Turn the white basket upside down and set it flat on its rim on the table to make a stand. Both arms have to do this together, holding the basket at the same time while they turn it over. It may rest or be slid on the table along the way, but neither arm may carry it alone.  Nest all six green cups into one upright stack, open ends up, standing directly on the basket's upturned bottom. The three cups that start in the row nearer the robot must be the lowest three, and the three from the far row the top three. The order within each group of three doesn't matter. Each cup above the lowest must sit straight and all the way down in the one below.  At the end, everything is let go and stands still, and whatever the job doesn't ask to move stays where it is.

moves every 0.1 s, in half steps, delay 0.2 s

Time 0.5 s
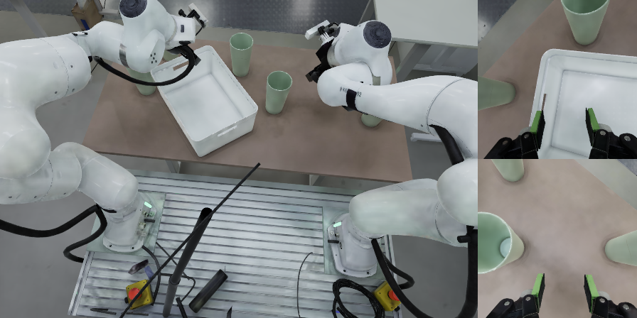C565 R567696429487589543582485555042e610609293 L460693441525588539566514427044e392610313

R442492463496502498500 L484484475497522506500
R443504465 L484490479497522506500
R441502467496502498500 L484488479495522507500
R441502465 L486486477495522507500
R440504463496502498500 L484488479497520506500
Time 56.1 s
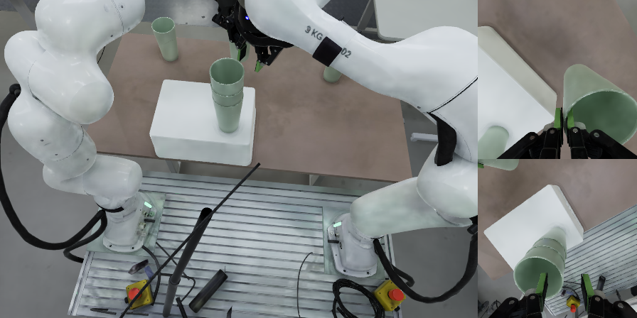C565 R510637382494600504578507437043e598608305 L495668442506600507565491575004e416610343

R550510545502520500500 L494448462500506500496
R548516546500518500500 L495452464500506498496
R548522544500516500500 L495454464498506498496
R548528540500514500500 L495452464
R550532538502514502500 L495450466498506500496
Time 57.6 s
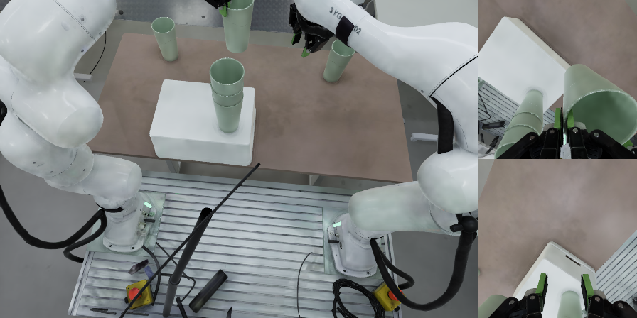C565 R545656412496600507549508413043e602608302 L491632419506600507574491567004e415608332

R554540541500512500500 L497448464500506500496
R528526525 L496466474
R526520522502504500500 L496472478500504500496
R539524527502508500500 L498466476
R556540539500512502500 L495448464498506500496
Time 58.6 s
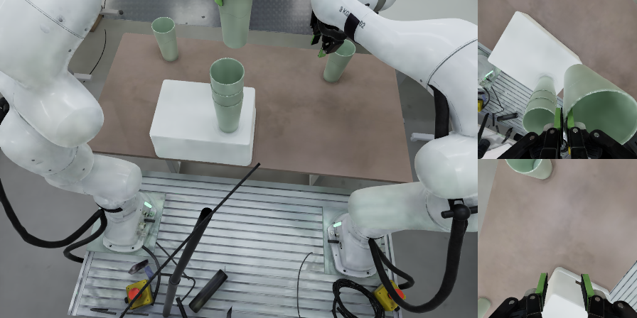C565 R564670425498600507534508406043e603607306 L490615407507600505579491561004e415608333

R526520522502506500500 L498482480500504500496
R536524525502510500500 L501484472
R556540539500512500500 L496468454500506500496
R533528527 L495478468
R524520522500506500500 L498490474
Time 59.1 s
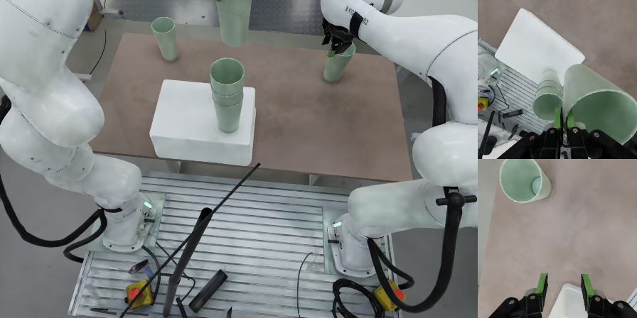C565 R575678434498600508525508404043e603608311 L488607398507600506581491558004e416609333

R537522527500508500500 L499496466498504500496
R554538541500512502500 L493488448500506500496
R533528529500506502500 L493492467
R526520522502506500500 L495500472500504498496
R534522525502510500500 L499506464
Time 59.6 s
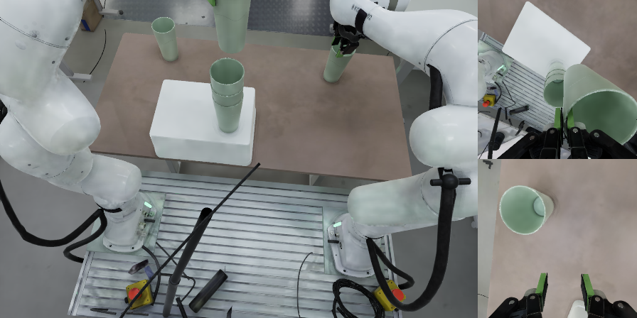C565 R584686441498600508519508402043e604608318 L487604390507600506583491556004e415608328

R552536535500510500500 L496502452500504500496
R533528527500506500500 L495500464
R520514520500504500500 L498502478498504500496
R519510514500506500500 L498504480
R528518517500506500500 L497500472500504498496
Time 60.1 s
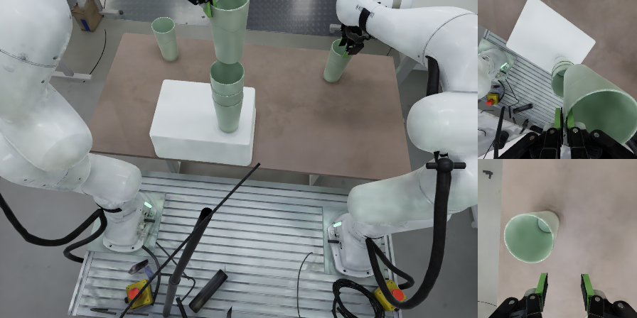C565 R591691447499600509512509401043e605609323 L486605382507600505584492554004e412608321

R520516518 L496500474
R513508513500504500500 L499502484
R513506509 L501504490
R513508509 L501502490500504500496
R511508507500502500500 L499500486
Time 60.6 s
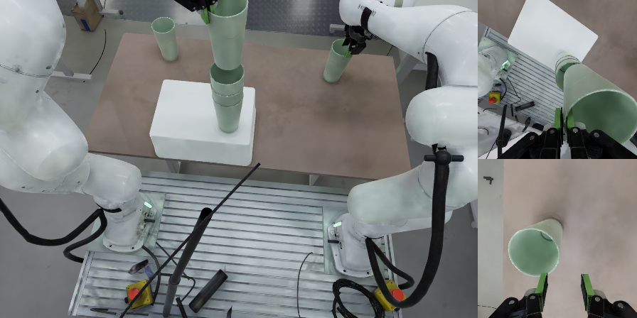C565 R596694451499600508508508401043e605609326 L485605378508600505585491552004e411608318

R511506509 L499502486
R513508509500504500500 L499502488
R509506507 L501502492
R504502504 L501500494
L502502496
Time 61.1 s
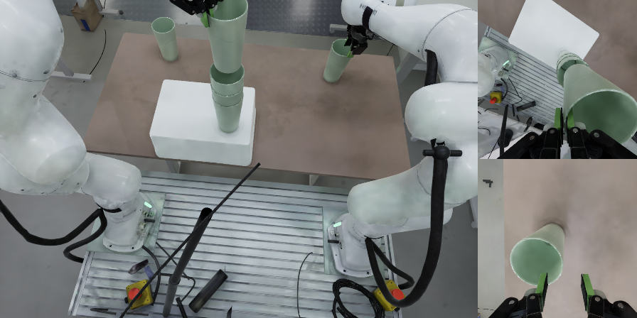C565 R599696452499600508506508400043e606610328 L485604376507600505585491551004e411608316

L502502496
L500502496
hold
L502500496
L502500496
L502502496
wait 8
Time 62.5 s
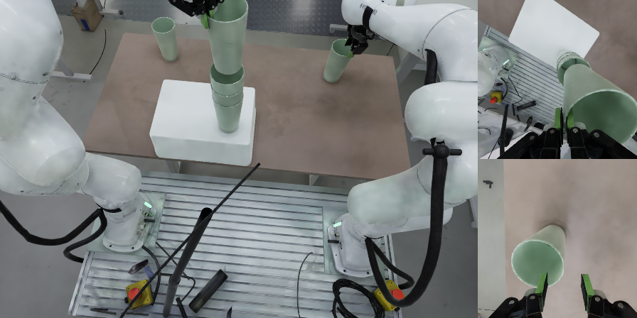C565 R599696453499600508506508400043e606610329 L485605375508600505586491551004e410609315

R500530502 L500522502498500502496
R500560504 L500544502
R501552508 L502538502
R499536510 L500542498
R499526506 L498556498
R498526504 L502548500
R500514504502500500460 L502548500
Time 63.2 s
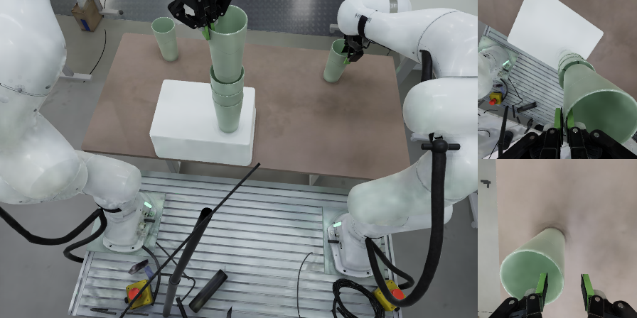C565 R599707453499600508506508400043e606611331 L485616375506600504586493551004e408610308

R500496502502500500460 L500552498
R500496500500500500462 L500550500
R500504500500500500472 L502546500
R500502502500500500482 L500548500
R500502502500500500492 L500554500
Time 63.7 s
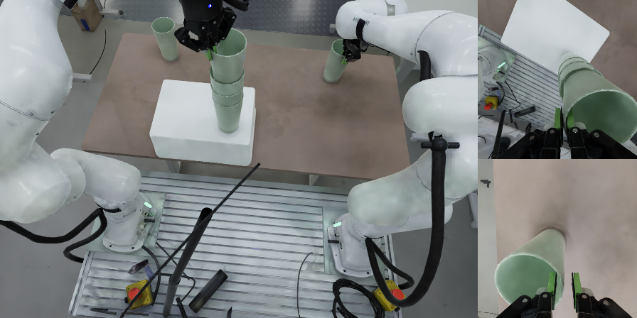C565 R599708453499600508506508401009e606611332 L485627375507600504586492551004e405612300

R500504502 L502540500
R500476502 L500520498
R500448502 L502522498
R491426493500498500497 L502516498
R482428484500494500497 L502506498
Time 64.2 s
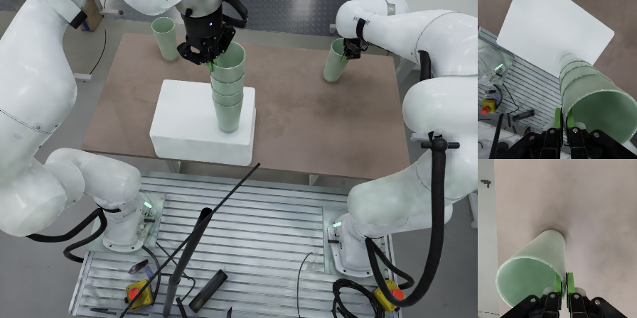C565 R599704454500600509506509401004e606610331 L485638375507600504586492551004e403614295

R480444484500494502497
R474450480502492502497 L502502500498500500538
R467452473502490502497 L502502500498500500538
R459450466502490502497 L502502500498502502536
R462450463502490504497 L500486498500502502527
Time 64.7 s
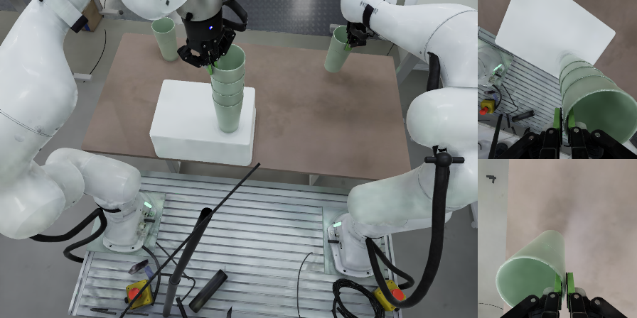C565 R593688449499599510512510401004e605609323 L485638375507600504585492551015e403614295

R467452467502490504497 L498470498500500502518
R465454467502490502497 L496460498500500502510
R454442460502486502497 L491448515498494502500
R448430455502484504497 L485436530498490502500
R452432456502486504497 L477454550498484502500
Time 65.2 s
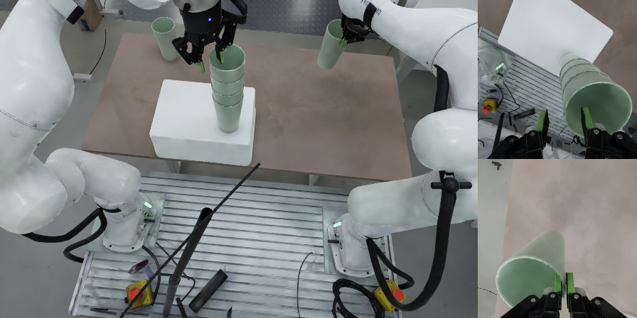C565 R583675439496599512523513403004e604608312 L484631376507600504585492552042e404613298

R461446466502490502497 L476486561500480502500
R465456473500490502497 L476506567500480500500
R478472484500494502497 L487502537500490500500
R478466480500494502497 L483504536500490502500
R470462475502490502497 L480510548502484502500
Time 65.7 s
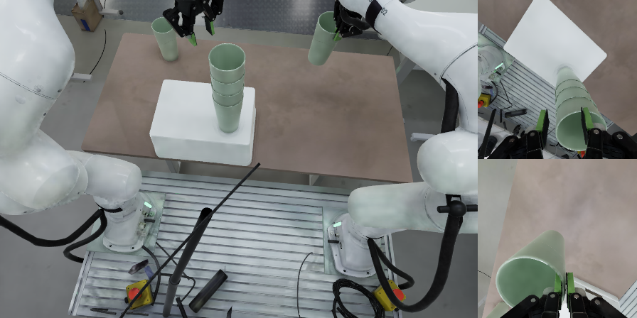C565 R573660430493599513532515406004e604608304 L478626390506600504576492565042e408610306

R459448466502488502497 L474516565500482500500
R462446463502490502497 L474526561498486500500
R465452469502490502497 L473532553500486502500
R463452471502490502497 L473536551502486502500
R463450467500490502497 L472540549502488502500
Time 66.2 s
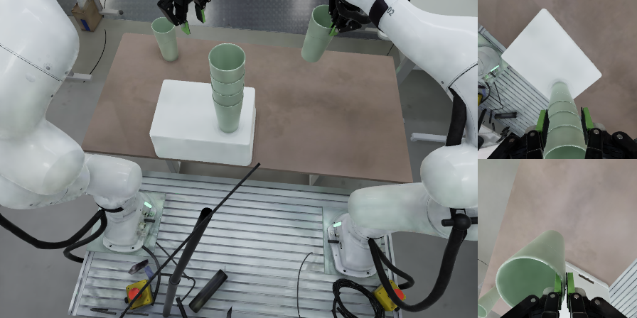C565 R565649423491598515540517410004e604608300 L472631404506600505566492574042e409609310

R463450467500490502497 L472542549500490502500
R463450471502488502497 L472544549500490500500
R476470482502492502497 L483526532
R478470480500494502497 L483526530500494500500
R472462477500492502497 L477532536500492502500
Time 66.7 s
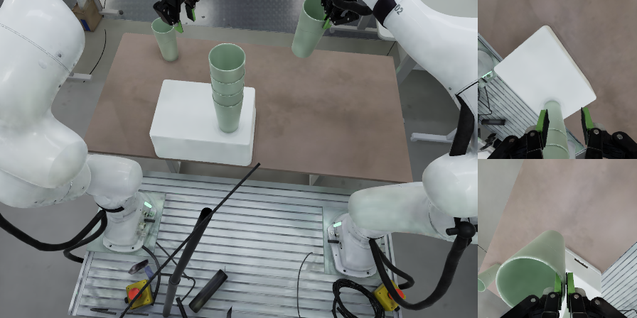C565 R556637415489598516548520414004e604608298 L465641416506600506559492580042e409609311

R459446468502488502497 L469548551500490502500
R474466480502494502497 L485532534
R478472482500494502497 L487524529502494502500
R472464477500492502497 L477530536502490502500
R459446466502488502497 L469548551500490500500
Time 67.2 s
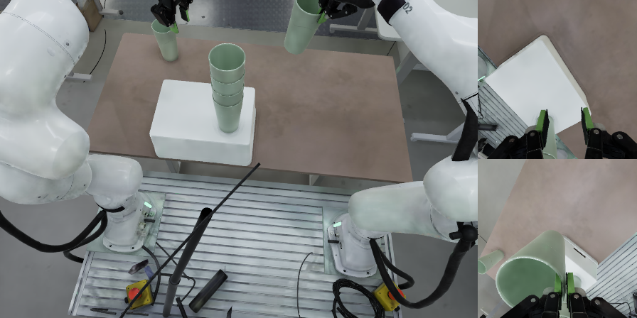C565 R550629409486598516553521418004e604608297 L459648424505600507553492584042e409609314

R474466480500494500497 L483532534
R477472486500494500497 L485524530500494502500
R470464481500490502497 L477530534500490502500
R459444466502488502497 L471546551500490502500
R476466478 L485532536
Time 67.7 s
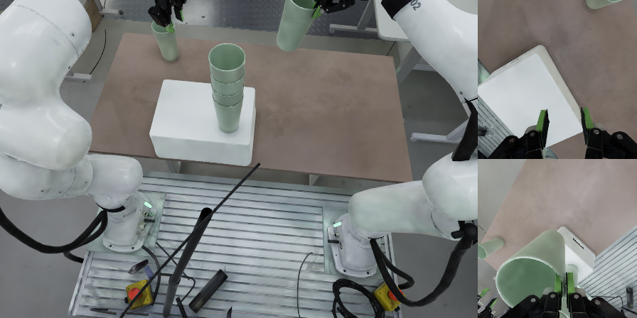C565 R543618402484597517559523423004e604608299 L453657434504600507546492588042e410608318

R477470486500494500497 L487524529500494502500
R470464481502492502497 L477528534500490502500
R461444466502490502497 L469548553500490500500
R476466476 L485534536
R475476486500494500497 L487526529500494502500
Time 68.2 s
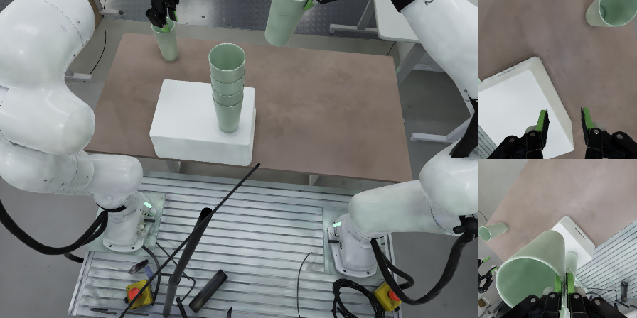C565 R535606394482597517565525428004e602608303 L446668446504600507539492592042e410608325

R468472481502490502497 L477528534502492502500
R460456464502488502497 L469546551500490502500
R478472478500494500497 L483534536500494500500
R475484486500494500497 L487524531500494502500
R464486477502490502497 L481526536500490502500
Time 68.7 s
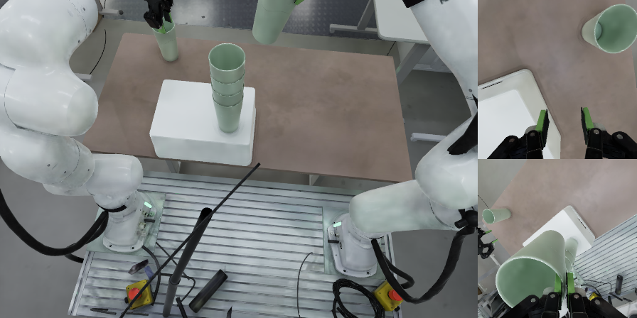C565 R528599388480596517569526433004e600608306 L440676455503600508533492594042e409608332

R456476460504488502497 L471546551500490500500
R476484476502494502497 L485532538
R474496482500494502497 L485524530500494502500
R464500475500488502497 L479526534500490502500
R454498464502488502497 L472544549498490502500
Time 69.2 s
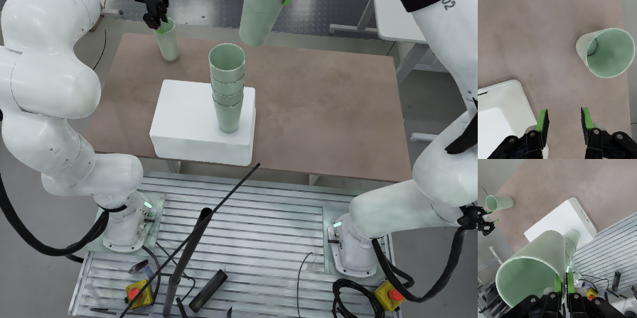C565 R521597382478596517574528439004e599608307 L435683463503600509526491596042e408609341

R472496477502492502497 L483534538
R481498486502494502497 L490518525500496502500
R478498484502494502497 L490512519502494502500
R474500480502494502497 L486522523
R481500486 L492522523500496500500
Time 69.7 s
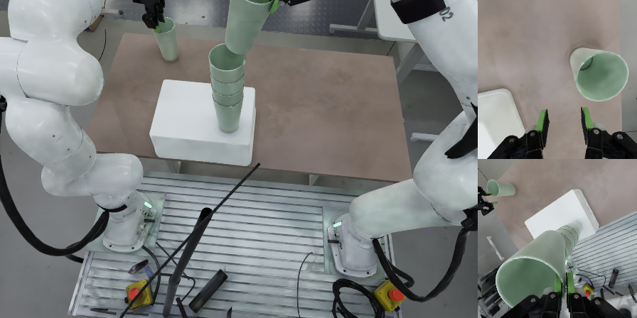C565 R514596375475595516578530445004e598608307 L430690471502600509519491598042e407610348

R487500493500496500497 L496512518
R487500493 L495508513
R487500493 L495510511498498502500
R489498493502498500497 L495510513
R489498493502496502497 L495508513
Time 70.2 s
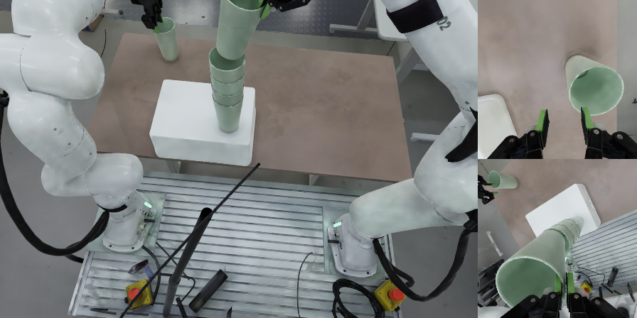C565 R510596372475595516580530448004e598608306 L428694475502600509516491598042e407611352

R487498493 L497508510500498500500
R492500497 L499506506
R496500498 L502504504
L504502502
hold
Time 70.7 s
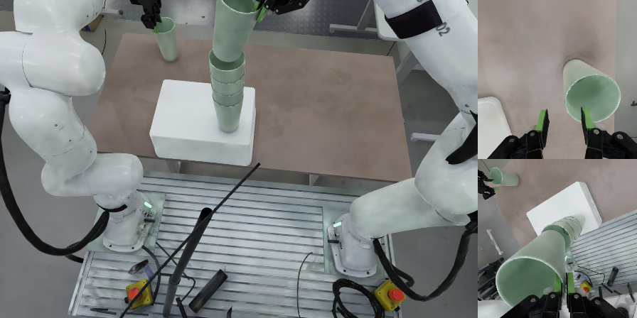C565 R509596371474595517580531449004e598608306 L426696477502600509515491598042e406612354

hold
hold
hold
hold
hold
hold
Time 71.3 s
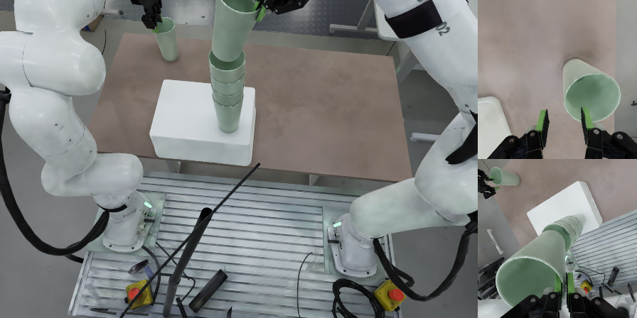C565 R509596371474595517580531449004e597608307 L427696478502600509515491598042e406612355

hold
R494518505495498494497 L500530502
R489536509491498491497 L500560504
R489530511493500493497 L501554506
R487532513495502490497 L498536504
R485544507495500486497 L498524502
R475566512488500481497 L500524500500500500460
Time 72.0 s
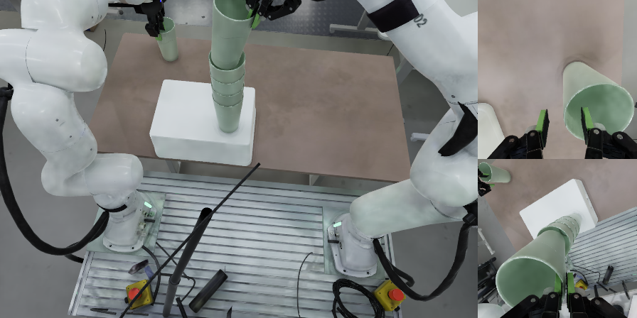C565 R507603373479597512582524448004e595608311 L427705478502600508515491598042e406613357

R478566520488502483497 L500514502500500500460
R487558509493500487497 L498496500500500500461
R492556503495500490497 L498496498500500500470
R496546498 L498500498500500500479
R498536502 L500502498500500500489
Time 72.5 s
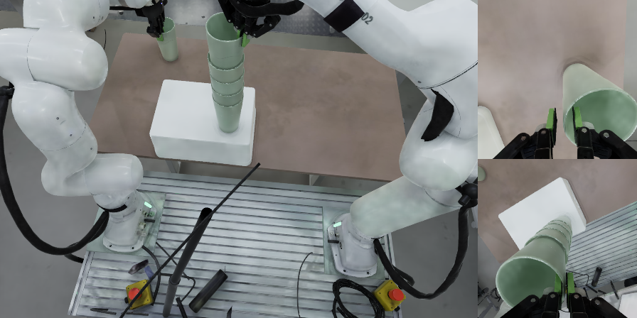C565 R502619375493600503584508447004e592609316 L427708479501600508515492598012e406614358

R502522500 L500472498
R502520498 L500442500
R500514500 L500444498
R500506502 L505452486500502500496
R500504500 L512456477502506498496
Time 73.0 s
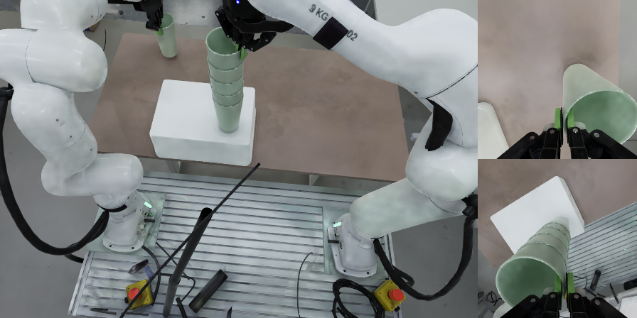C565 R502626375493600503584508447004e594609312 L427699479501600508515492598004e406613355

R500506500 L513432469502508498496
R500506500 L506454475
R500504500500500500539 L510468475502504498496
R498504500500500500539 L517466470502508496496
R498502500500500500535 L522442456504510498496
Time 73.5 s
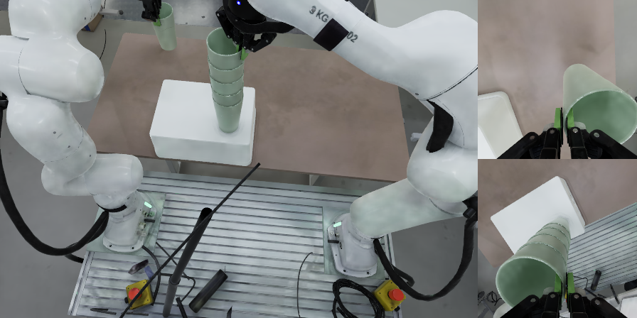C565 R502626375493600503584508447007e594608312 L429689473502600509520491598004e407610347

R500500498500500500526 L513456463502506498496
R502486498500500500516 L513468471502506498496
R502472498500500500507 L517464468502510498496
R504462498 L520440456502510498496
R502476500 L513456463500506498496
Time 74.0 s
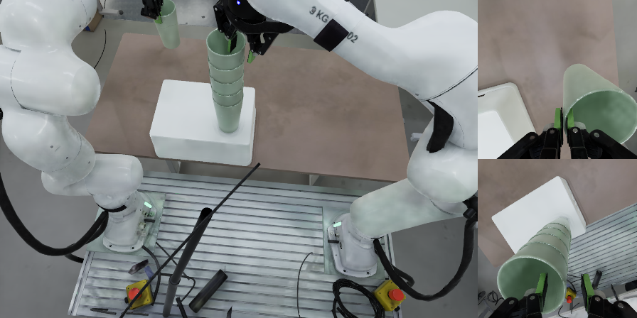C565 R502624375492600504584509447043e594609312 L434678465504599511527488596004e408609339

R518464504500500500500 L516454460502510496496
R537444507502500502500 L527436449504514496496
R559452511 L528418437504514498496
R566488514 L521430444502510498496
R566512516 L519454464500510496496
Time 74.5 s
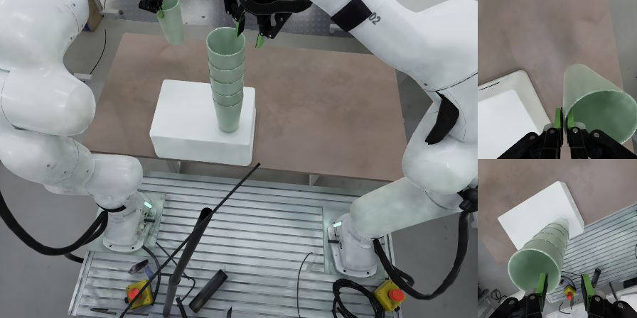C565 R509612376491599505584511447043e594609314 L440660451506599514536485592004e408608329

R543506508 L514472479500508498496
R543506504 L513460469502506498496
R551514507 L517454462502508498496
R568518514 L520442454504510498496
R545510504 L513460469502508498496
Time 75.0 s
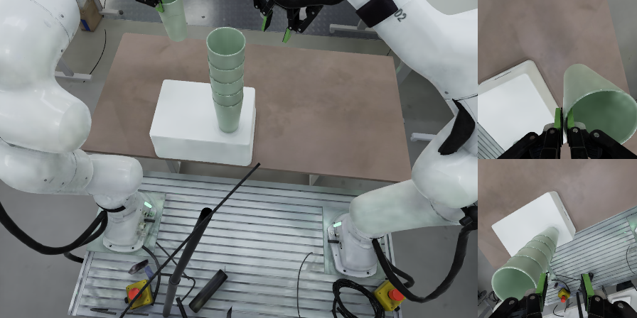C565 R523615380492600504584509447043e599608306 L444649443509599514542484589004e408608321

R538518502498500498500 L514466473502508498496
R549528503 L517460470500510498496
R567532506 L522440456502510498496
R544520500 L513458465502506498496
R540522498 L513466471502506498496
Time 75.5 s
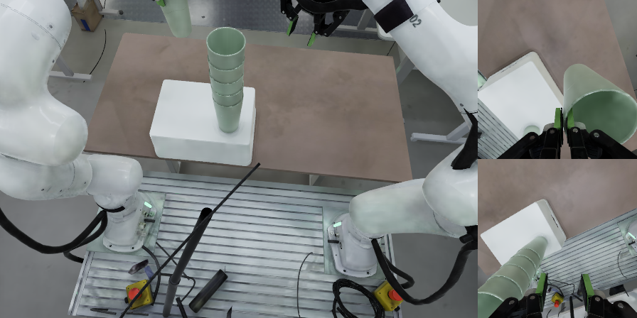C565 R538620381492600503584508446043e603608297 L449637434511598515549482585004e407608316

R549528503500498498500 L519460468502510496496
R565534506 L522442456502512496496
R542522502 L511458467502506498496
R514510501 L514466473500506498496
L519458470502510498496
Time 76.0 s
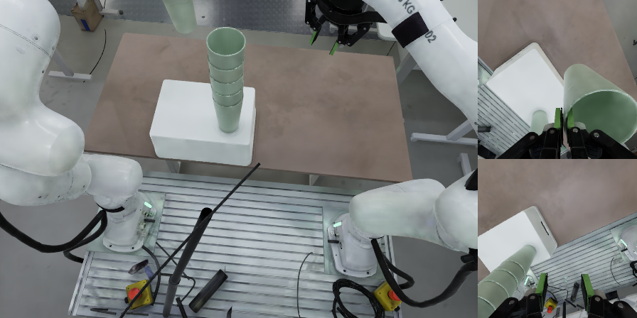C565 R550626381492600504584508447043e607610288 L452625425513598516554479581004e407609313

L524440456502512498496
L513458469502506500496
L514466473500506498496
L517458468502508498496
L522440454502512498496
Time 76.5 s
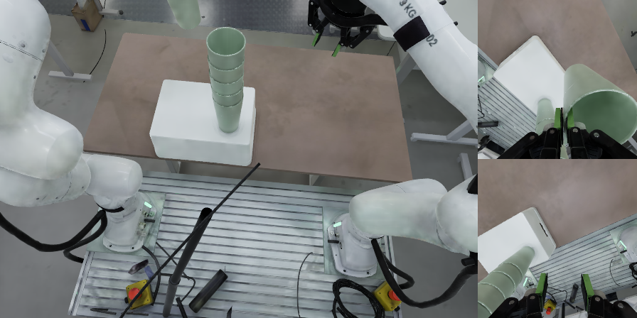C565 R550626382493600504585508447043e608610287 L456615418515597516559478577004e406609313

L513460469502508498496
L516466474500506498496
L519458470500508498496
L524438456502512498496
L513458469502508498496
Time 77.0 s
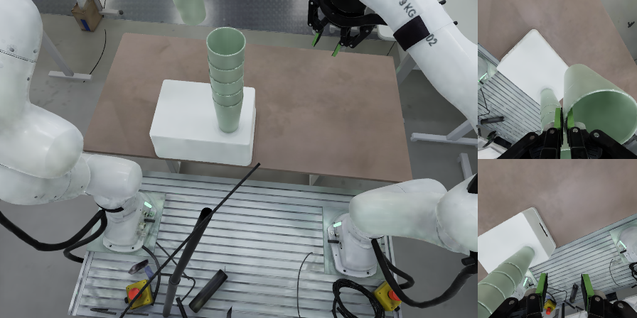C565 R550626382493600504585508447043e608610287 L461604408518597516565476572004e407609314

L515466472500506498496
L521460466500510498496
L526442451502512498496
L513462471502506498496
L517476468502506498496
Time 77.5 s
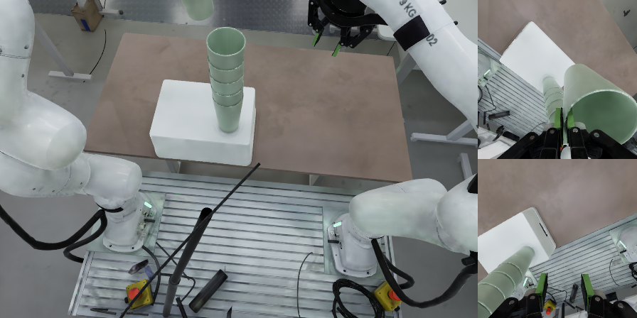C565 R550626382493600504585508447043e608610287 L465591398520596517570474566004e408608318

L526476455502512498496
L527468445504512498496
L525478445502512498496
L527494449502514498496
L529498447502512498496
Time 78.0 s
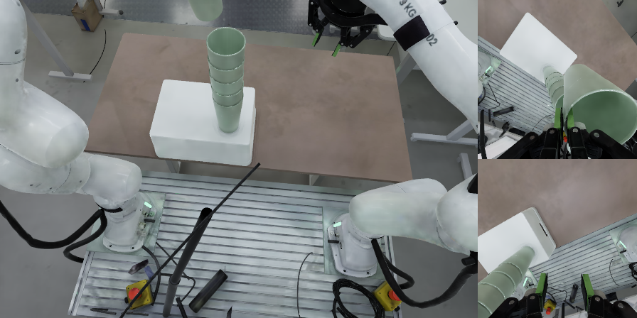C565 R550626382493600504585508447043e608610287 L470585387523596517575471559004e409608319

L513496467504506498496
L512500477502506498496
L516502478500506498496
L517500472500506498496
L512498475502506498496
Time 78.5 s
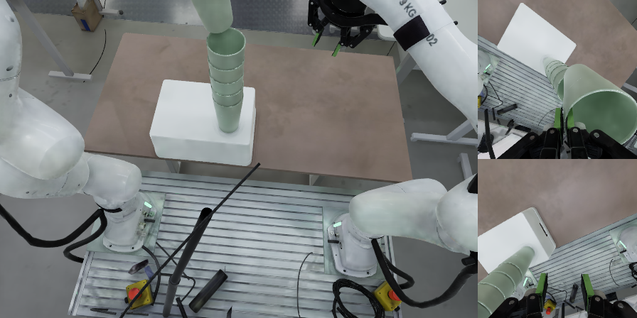C565 R550626382493600504585508447043e608610287 L475585378525595516579470553004e408608315

L508500483
L509502487
L509500485502504498496
L511500485
L509500485502504498496
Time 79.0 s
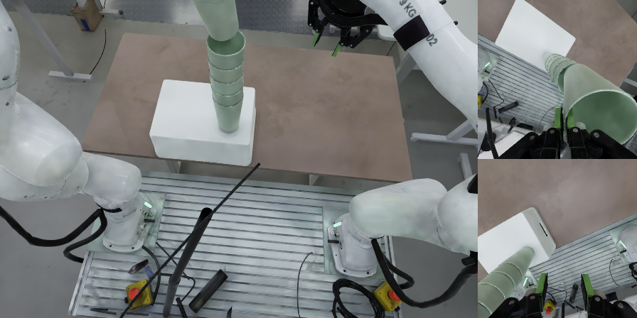C565 R550626382493600504585508447043e608610287 L477584374526595516581469550004e408609313

L507500489
L506500495
hold
hold
hold
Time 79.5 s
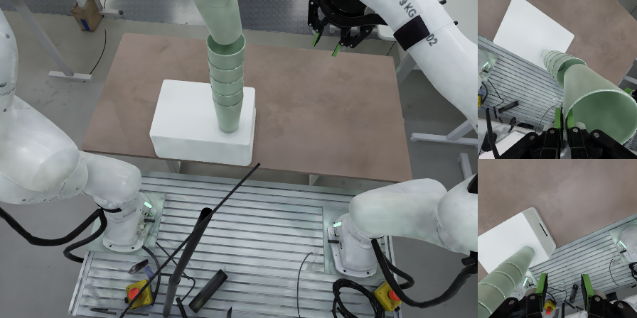C565 R550626382493600504585508447043e608610287 L478584372527595517581468549004e408609313

L508520501495502507496
L513538505491502515496
L521554514488502519496
L526554518490500519496
L523558514488500519496
L521560512490500521496
L511564509493500513496
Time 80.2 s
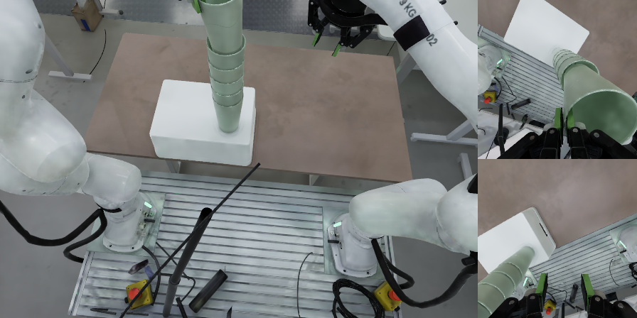C565 R550626382493600504585508447043e608610287 L483598374512599506585487550004e410609316

L502564504
L496550498
L495536494
L502526500
L500524504
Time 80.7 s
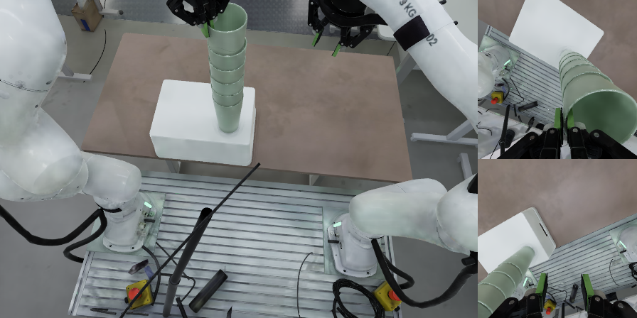C565 R550626382493600504585508447043e608610287 L485611375506600504586493551004e409609311

L500514500
L500506498
L500504498500500500538
L500502500500500500538
L498480498500500500536
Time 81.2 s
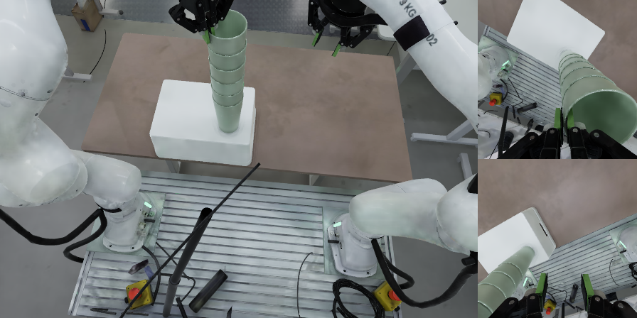C565 R550626382493600504585508447043e608610287 L485615375506600504586493551006e409610309

L498454496500500498527
L482438506500500500518
L469438517498500502510
L473456517
L464480523
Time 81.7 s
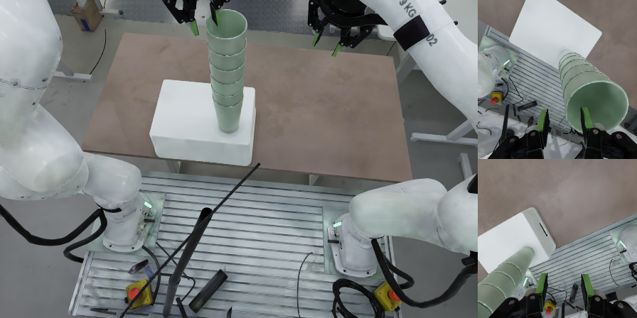C565 R550626382493600504585508447043e608610287 L482604376507600504586492551042e410609314

L451500533
L435504540
L460502524
L464508519
L452514525
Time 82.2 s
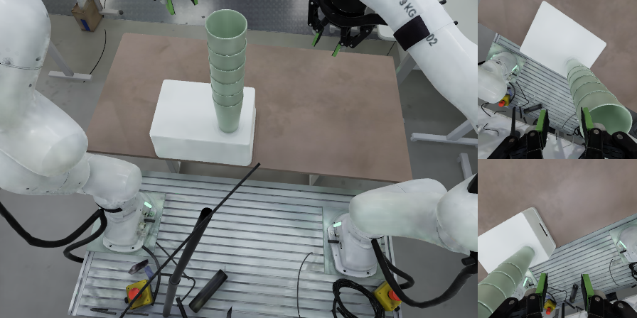C565 R550626382493600504585508447043e608610287 L470602384507600503586493551042e409608317

L431516535
L434522528
L440530522
L444532519
L461520512
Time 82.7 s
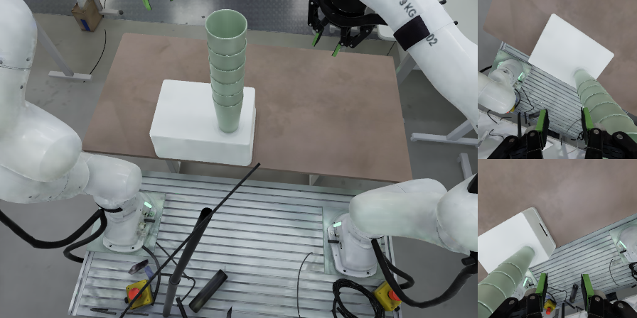C565 R550626382493600504585508447043e608610287 L456607391506600503586493551042e406609312

L471516509
L471516509
L467518511
L475514508
L482510506
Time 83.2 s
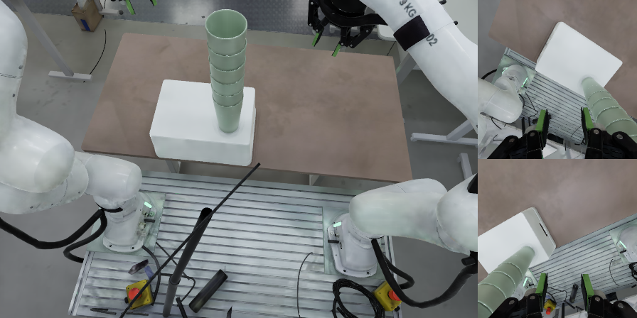C565 R550626382493600504585508447043e608610287 L447611394507600503586493551042e404610307

L484510505
L484508503
L484508503
L484506503
L486508503
